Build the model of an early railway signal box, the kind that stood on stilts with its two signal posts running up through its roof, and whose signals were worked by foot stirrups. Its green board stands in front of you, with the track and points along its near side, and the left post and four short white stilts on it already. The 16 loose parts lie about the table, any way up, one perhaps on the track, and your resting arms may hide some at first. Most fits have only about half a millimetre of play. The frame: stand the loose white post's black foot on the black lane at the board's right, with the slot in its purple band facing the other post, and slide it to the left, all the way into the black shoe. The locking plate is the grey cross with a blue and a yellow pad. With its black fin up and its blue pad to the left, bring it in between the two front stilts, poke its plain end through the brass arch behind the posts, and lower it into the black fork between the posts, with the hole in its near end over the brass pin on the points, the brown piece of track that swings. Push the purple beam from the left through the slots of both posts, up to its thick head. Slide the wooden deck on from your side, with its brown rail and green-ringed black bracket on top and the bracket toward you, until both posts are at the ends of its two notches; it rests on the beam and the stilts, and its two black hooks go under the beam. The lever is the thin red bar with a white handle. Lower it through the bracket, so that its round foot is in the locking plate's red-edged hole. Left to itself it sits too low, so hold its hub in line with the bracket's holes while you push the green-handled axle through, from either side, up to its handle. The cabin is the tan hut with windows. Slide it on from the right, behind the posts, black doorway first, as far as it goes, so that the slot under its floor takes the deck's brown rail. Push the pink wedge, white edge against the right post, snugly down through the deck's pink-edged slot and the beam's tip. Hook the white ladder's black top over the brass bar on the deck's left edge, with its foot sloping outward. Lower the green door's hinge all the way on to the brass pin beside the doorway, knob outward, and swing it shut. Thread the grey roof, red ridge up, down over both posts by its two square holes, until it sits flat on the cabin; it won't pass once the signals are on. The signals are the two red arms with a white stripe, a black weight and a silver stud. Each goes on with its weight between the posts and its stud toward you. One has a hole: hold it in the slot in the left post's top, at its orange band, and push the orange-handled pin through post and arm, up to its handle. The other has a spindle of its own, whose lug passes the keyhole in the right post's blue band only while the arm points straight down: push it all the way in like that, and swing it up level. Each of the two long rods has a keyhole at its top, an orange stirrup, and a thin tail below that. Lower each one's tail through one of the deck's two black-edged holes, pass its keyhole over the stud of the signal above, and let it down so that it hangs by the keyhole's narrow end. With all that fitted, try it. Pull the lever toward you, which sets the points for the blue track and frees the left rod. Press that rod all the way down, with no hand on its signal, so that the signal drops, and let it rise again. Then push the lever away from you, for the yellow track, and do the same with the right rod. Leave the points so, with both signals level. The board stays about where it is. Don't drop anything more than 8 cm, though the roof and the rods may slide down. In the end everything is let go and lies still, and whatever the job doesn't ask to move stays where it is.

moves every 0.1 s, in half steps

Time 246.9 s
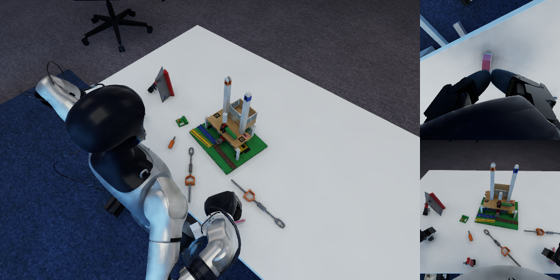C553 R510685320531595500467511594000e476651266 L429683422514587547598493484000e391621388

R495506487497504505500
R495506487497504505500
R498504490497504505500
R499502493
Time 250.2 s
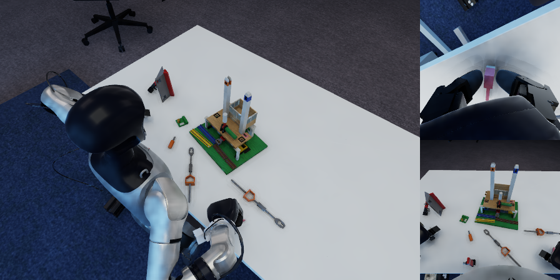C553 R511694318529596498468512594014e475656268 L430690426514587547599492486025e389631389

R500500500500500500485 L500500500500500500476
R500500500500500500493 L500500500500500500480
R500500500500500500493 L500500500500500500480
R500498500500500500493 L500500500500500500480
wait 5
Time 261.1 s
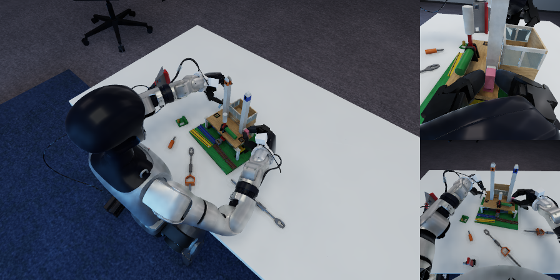C553 R528673389433526570571494570011e512666312 L511674433542584465576488563024e444649400

R500510500
R500508500
R500508500
R500508500
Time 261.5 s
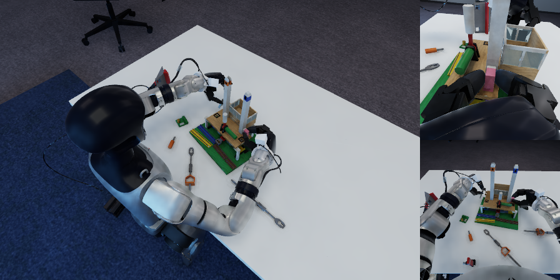C553 R527674389433525569570493571011e511666312 L511674433542584465576488563024e444649400

R500508500
R500508500
R500508500
R500508500
R500508500
R500508500
R500508500
R500508500
R500508500
R500506500
R500508500
R500512500
R500514500
R500516500
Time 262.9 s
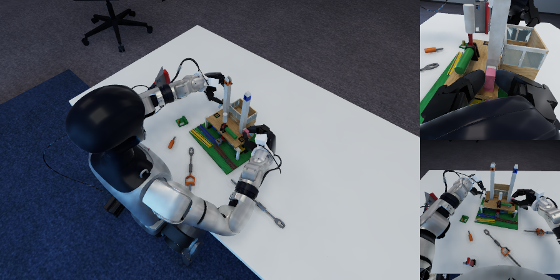C553 R528674389433525570570492571011e511666313 L511674433542584465576488563024e444649400

R501516498
R501514498
R499514497495502502493
R499514497495502502493
R499514497495502502493
R499514497495502502493
R499514497495502502493
R499514497495502502493
R499514497495502502493
R499514497495502502493
R499514497495502502493
R499514497495502502493
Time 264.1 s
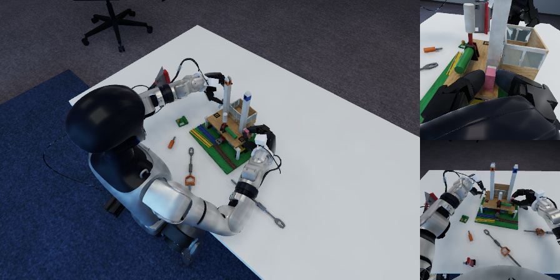C553 R528674389433525570570491571011e511666313 L511674433542584465576488563024e444649400

R499514497495502502493
R501508498495502502514 L501504498
R500502500495502502512 L502508496
R498504499495502502508 L503512495501500498490
R498498499497500501505 L500514496
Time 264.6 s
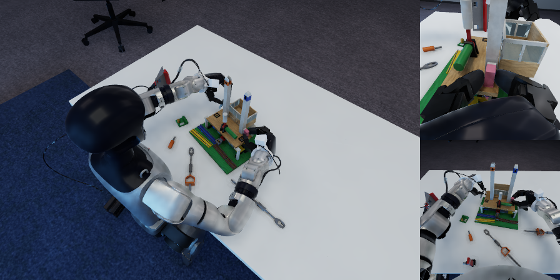C553 R528675389434526570572494569013e511666313 L512675433543583466576487564024e444650400

R497494501500498500505 L500514496
R497494501 L500512496
R497494501 L500510496
R497494501 L496508498
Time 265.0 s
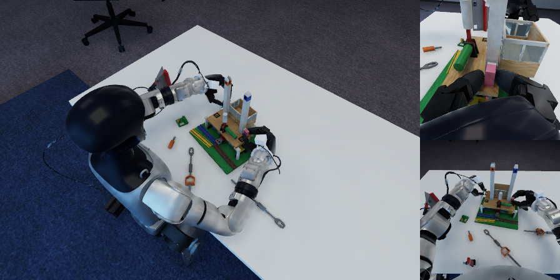C553 R528675389434527570572494569013e511666313 L512676432543583466576486563024e444650400

R497494501 L498508499
R498494499 L498508499
R500494500 L496508500
R500496500 L497506501
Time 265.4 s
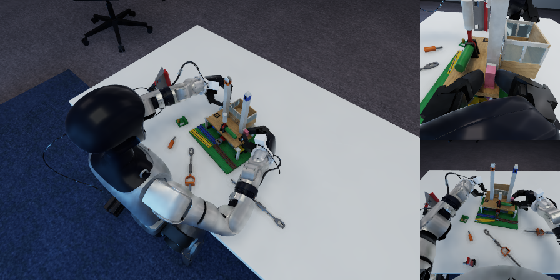C553 R528675389433527570571494570013e511666313 L512676432543583465576487563024e444651400

hold
hold
hold
hold
R500498500500500500509 L500502500501498498490
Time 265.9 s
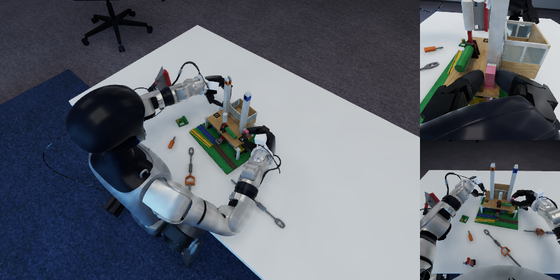C553 R527675389433527570571494570014e511666313 L512677432543583466576487564024e444651400

R500500500500500500509 L500504500
R505498498500500500508 L501506498
R509498495500500500506 L501506498
R511496492500500500505 L501508498
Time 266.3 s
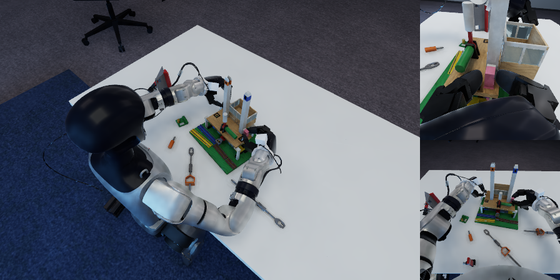C553 R528674389433527569571494570017e512666312 L512677432544583466576486564024e444651399

R513496491500500500505 L501510498
R515494487500500500505 L501510498
R516494485 L501510498
R516494485 L500508500
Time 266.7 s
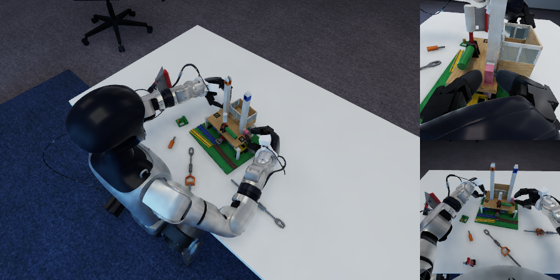C553 R530673387433527569570493571018e512665311 L512679432544583466576486564024e444652399

R513496486 L500506500
R512498488 L498504499
R512498488
R513500486
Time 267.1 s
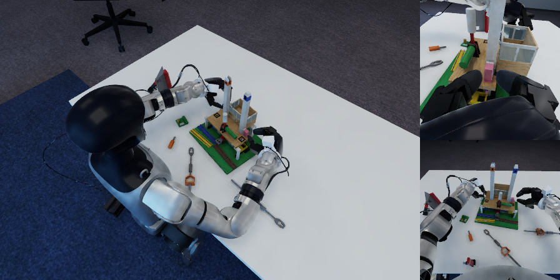C553 R532671385433527569570493571018e513664310 L512679432544583466576486564024e444652399

R510500489
R505504494
R504506497
R504506497
R504506497
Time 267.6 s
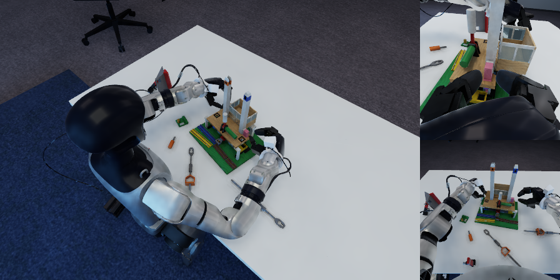C553 R533671384433527569570493571018e513664310 L512679432544583466576486564024e444652399

R502506496
R502506496
R501504498
hold
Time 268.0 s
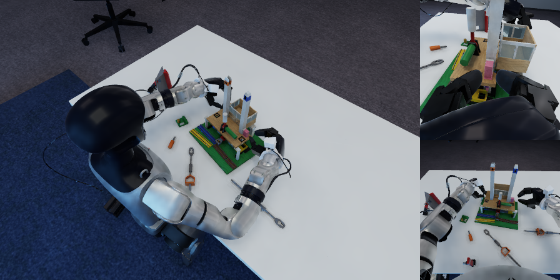C553 R533671384433527569571494570018e513664310 L512679432544583466576486564024e444652399

hold
L500504500
L500506500
L502508501
L502508501
L500508500
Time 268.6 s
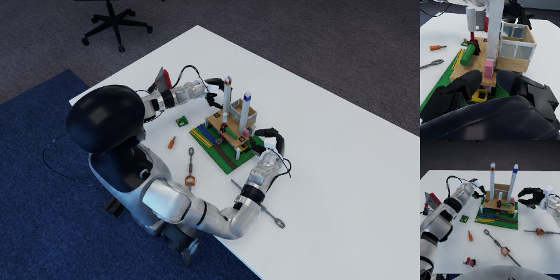C553 R533672384433527569571494570018e513664310 L512680432544583466576486564024e444652399

L500504500
hold
L500504500
L500504500
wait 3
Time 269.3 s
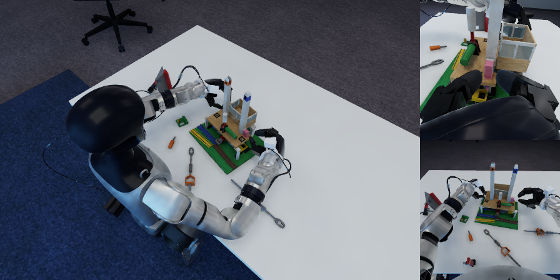C553 R533672384433527569571494570018e513664310 L512680432544583466576486564024e444653399

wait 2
L500500500500500500517
L500500500500500500517
L500500500500500500513
L500500500500502500508
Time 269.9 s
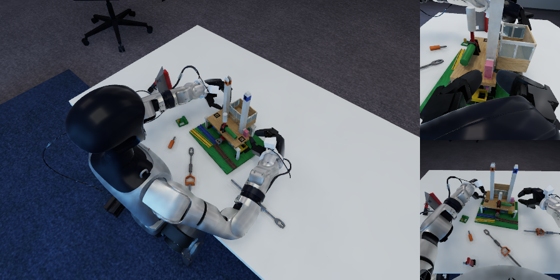C553 R533672384433527569571494570018e513664310 L512681432544583466575486564028e444653399

L500498500500502500507
L501498498500502500506
L501498498500500500505
L501498498500500500505
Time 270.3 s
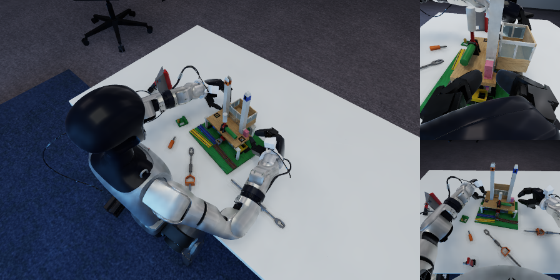C553 R533672384433527569571494570018e513664310 L512681432544583466576486564029e444653399

L500498500500500500505
L500498500500500500505
L500498500500500500505
L490488506504500502505
L482476509506502501505
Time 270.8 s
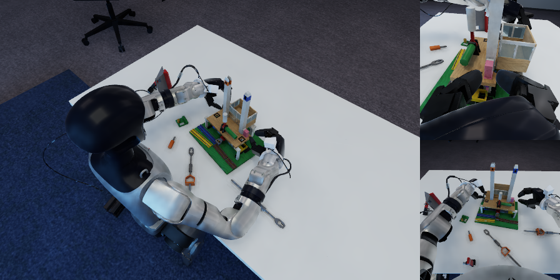C553 R533672384433527569571494570018e513664310 L511679433543584467576486564030e443652399

L467472509517506506505
L457476502525510508505
L453488491532514511500
L458496482537516511500
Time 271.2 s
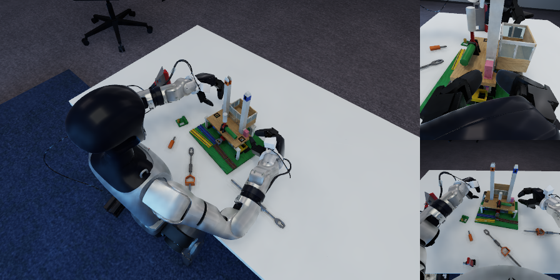C553 R533672384433527569571494570018e513664310 L503676433536591478581481556030e434652402

L462502477540516513500
L461504479541516511500
L462506482541514511500
L461506484541514511500
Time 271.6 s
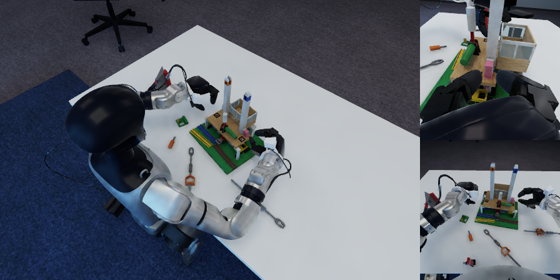C553 R533672384433527569571494570018e513664310 L496677429527596497588477542030e425653403

L462506482543514512500
L459506483543514512500
L459506483542516509500
L459506483542516509500
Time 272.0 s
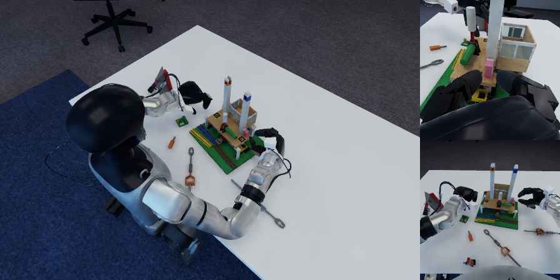C553 R533672384433527569571494570018e513664310 L488679425519596519593476526030e417652403

L461506484541514511500
L461506484543514512500
L459506485543514512500
L459508485542514509500
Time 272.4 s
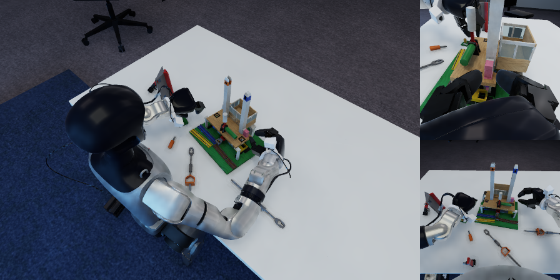C553 R533672384433527569571494570018e513664310 L481681421514590541597479511030e411650402

L459508483542516509500
L459508483541516511500
L461506484540514510500
L467506485536512508500
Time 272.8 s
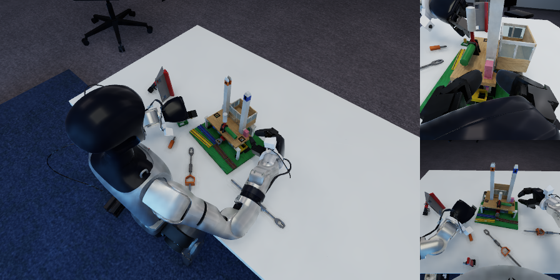C553 R533672384433527569571494570018e513664310 L475682417514579560599485497030e406650400

L470506488530510507500
L481504493518506504500
L485504495513504504500
L485506495512502503500
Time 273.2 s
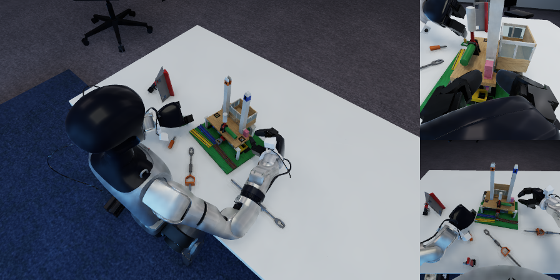C553 R533672384433527569571494570018e513664310 L472683415515572568599489490030e404650399

L480506495513504504500
L480506495515504505500
L480506495515504505500
L482506496513502504500
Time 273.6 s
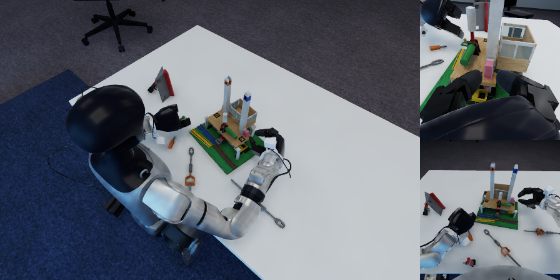C553 R533672384433527569571494570018e513664310 L469683413516566573599492486030e403650398

L485506499507500503500
L490504502
L492506503
L493506501
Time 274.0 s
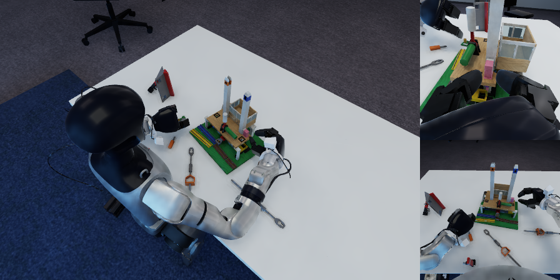C553 R533672384433527569571494570018e513664310 L469684413516564575599493485030e402650398

L493506501
L493504501
L496502503
hold
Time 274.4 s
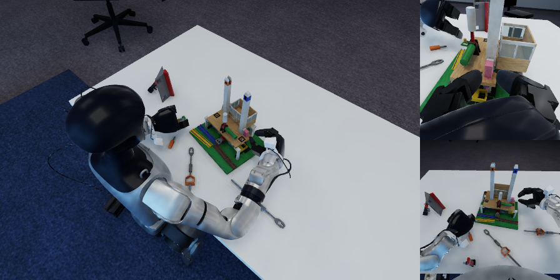C553 R533672384433527569571494570018e513664310 L468684413515565575599494486030e402650398

hold
hold
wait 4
L501510507500500500496
L504516515
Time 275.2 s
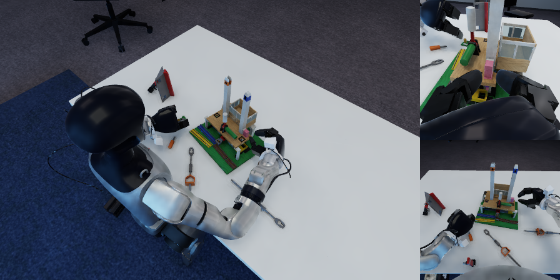C553 R533672384433527569571494570018e513664310 L468685414516564575599493485030e402650398

L502520519500498500500
L500518518
L502516514
L502516514
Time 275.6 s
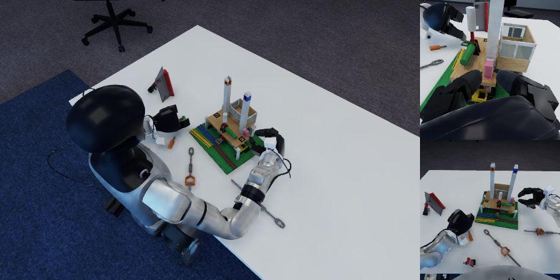C553 R533672384433527569571494570018e513664310 L469687417515563576599493486030e403651398

L502510510
L502510510
L502510510
L502510510
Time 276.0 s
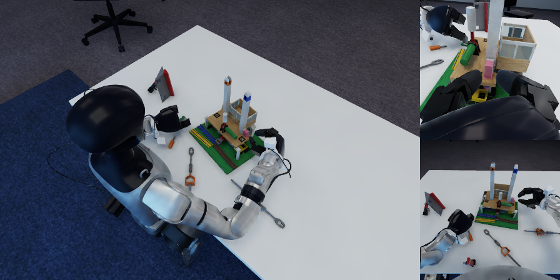C553 R533672384433527569571494570018e513664310 L469689418515563576599493486030e404652398

L501506507
L503502504
hold
hold
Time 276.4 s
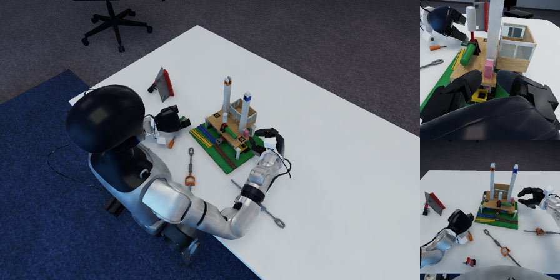C553 R533672384433527569571494570018e513664310 L469690419515564576599493486030e404653398

L501500503500500500472
L501500503500500500472
L502500501500500500483
L502500501500500500495
